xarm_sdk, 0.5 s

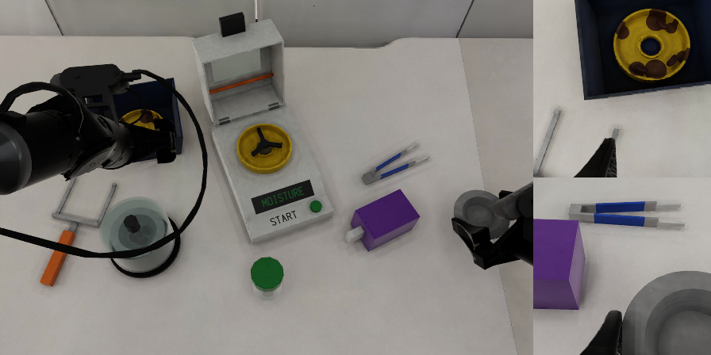R 305 -294 71, 71 37 -60, 48 -87 3, 78. L 368 205 140, 51 5 -86, 11 -99 1, 96. Camera 3 7 713, 49 1 -87, 1 -100 0
right.set_servo_cartesian([304.9, -294.4, 70.6, 177.1, -52.8, 31.4])
right.set_gripper_position(662)
left.set_servo_cartesian([367.6, 205.1, 140.5, 179.4, -30.5, 6.7])
left.set_gripper_position(822)

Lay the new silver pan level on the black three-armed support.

right.set_servo_cartesian([317.0, -239.7, 119.0, 179.5, -52.4, 29.2])
right.set_gripper_position(610)
left.set_servo_cartesian([367.6, 205.2, 140.4, 179.4, -30.5, 6.6])
left.set_gripper_position(825)
